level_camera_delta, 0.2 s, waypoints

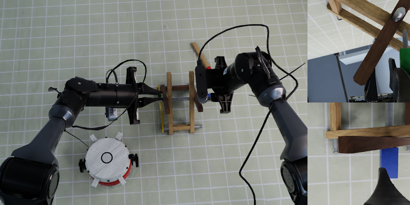R 152 949 410, -27 96 12, -7 -14 99, 30. L 8 931 390, 86 48 18, -7 -25 97, 10. Camera 1074, 0 93 37, 100 0 0

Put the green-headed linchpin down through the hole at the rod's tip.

R500500500500500500499 L504501498498501499490
